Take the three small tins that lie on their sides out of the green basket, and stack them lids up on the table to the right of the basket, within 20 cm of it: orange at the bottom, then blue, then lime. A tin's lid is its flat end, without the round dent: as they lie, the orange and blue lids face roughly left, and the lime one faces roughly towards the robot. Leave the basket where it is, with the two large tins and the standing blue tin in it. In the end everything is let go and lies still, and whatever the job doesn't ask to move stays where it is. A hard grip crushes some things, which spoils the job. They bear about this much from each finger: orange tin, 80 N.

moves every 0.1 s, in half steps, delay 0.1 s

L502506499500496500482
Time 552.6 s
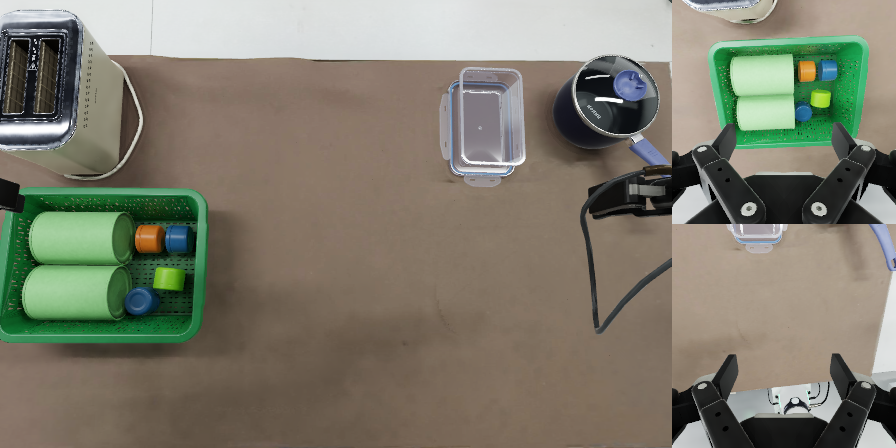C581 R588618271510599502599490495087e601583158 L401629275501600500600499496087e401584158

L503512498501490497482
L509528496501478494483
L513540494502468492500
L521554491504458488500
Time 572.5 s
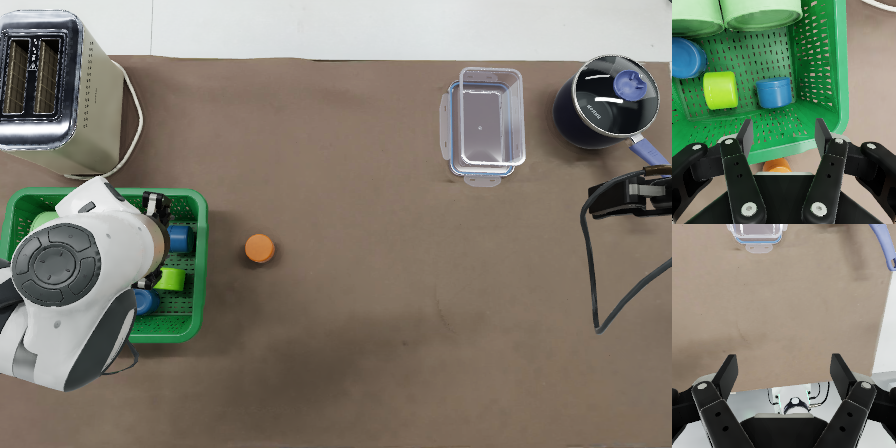C581 R588618271510599502599490495087e601583158 L434679272492598519513482598060e409582148

L501512497492498469500
L511512498494500476500
L516512499494502480500
L519514500494502480500
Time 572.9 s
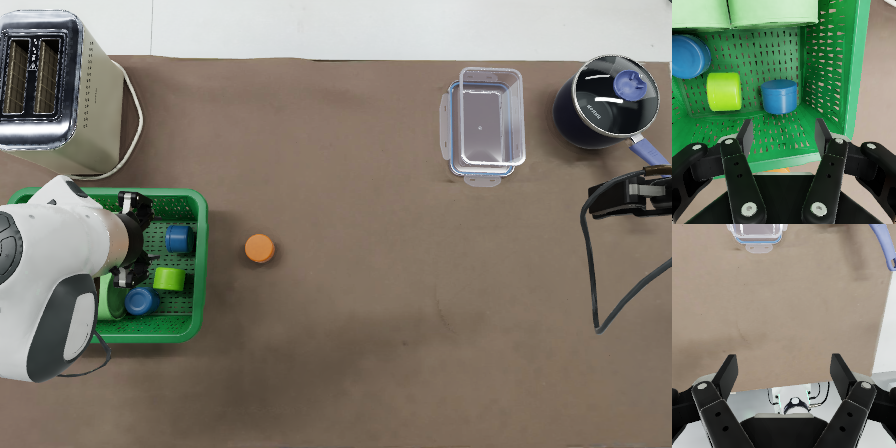C581 R588618271510599502599490495087e601583158 L429682272504599516506484599060e407582149

L517514504494502480500
L516516506494502480500
L517514508495504482500
L523510509497504485500
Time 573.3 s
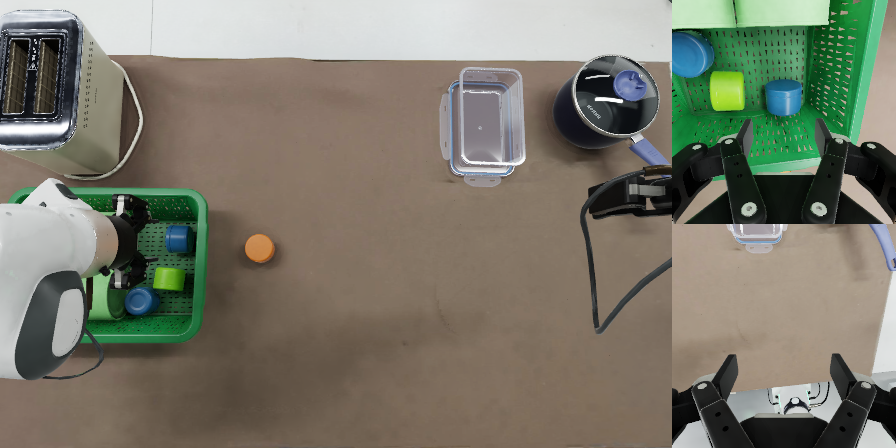C581 R588618271510599502599490495087e601583158 L428684271509599514502485599060e407582149

L525508510497506488500
L530504509498506489500
L530504509498506489500
L530504509498506489500
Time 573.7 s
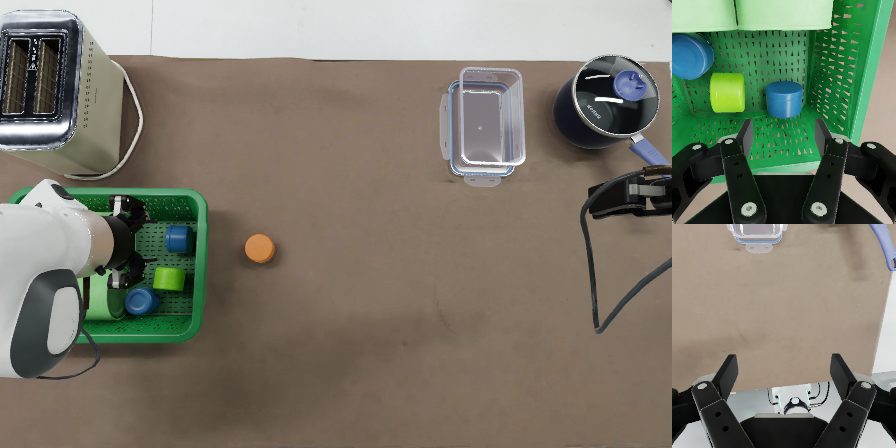C581 R588618271510599502599490495087e601583158 L428684271511598514502486599060e407582149

L525502510497506492500
L521502510498504494500
L515498509
L509498506
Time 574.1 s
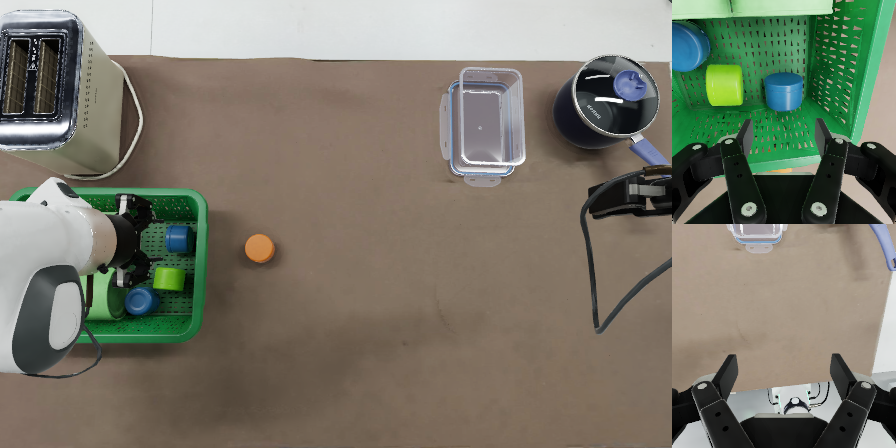C581 R588618271510599502599490495087e601583158 L430685271514598513503486599060e406582150

L504496502
hold
L499498496
L499498496
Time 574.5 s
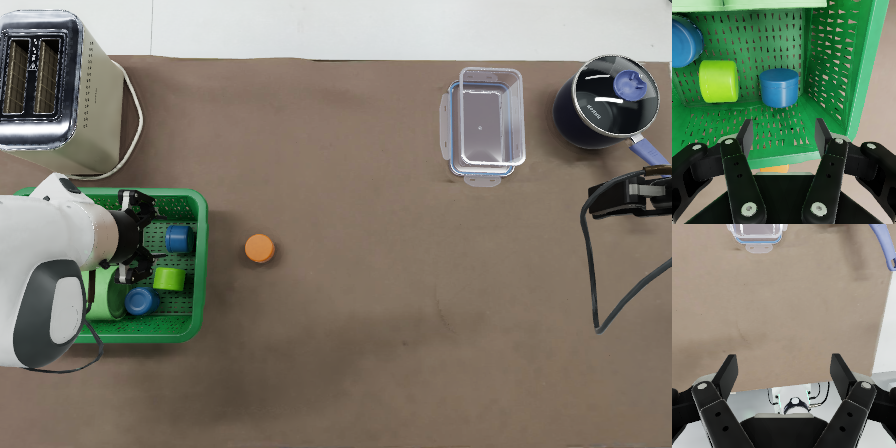C581 R588618271510599502599490495087e601583158 L431685273516598513503486599060e406583152

L498498494
L498498494
L499498496
L499498496
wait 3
L499498498
L494506499497500499500
L493516500496498498500
L491540504494498494500
